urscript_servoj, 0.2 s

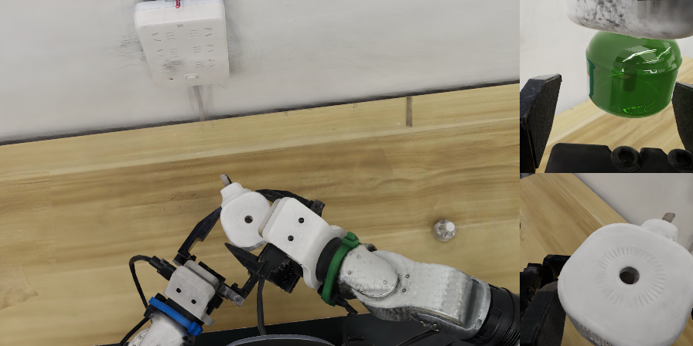R joints -37 -48 37 -42 63 44 -15, 240 15 224, 49 73 -47, 83 -55 0, 61. L joints -9 40 -50 -4 -19 -27 13, 242 21 170, 79 -62 -4, -62 -79 -5, 61. Camera 105 13 1043, 23 -1 -97, -6 -100 0
servoj([-0.6518, -0.8361, 0.6371, -0.7304, 1.0953, 0.7752, -0.2561]) # right
rq_move(65) # right
servoj([-0.1629, 0.6946, -0.8647, -0.0633, -0.3255, -0.4758, 0.2300]) # left
rq_move(64) # left

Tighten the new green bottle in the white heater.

servoj([-0.7250, -0.9015, 0.6572, -0.6085, 0.9947, 0.6939, 0.0835]) # right
rq_move(191) # right
servoj([-0.2473, 0.7730, -0.8684, -0.0028, -0.4995, -0.5792, -0.0450]) # left
rq_move(61) # left
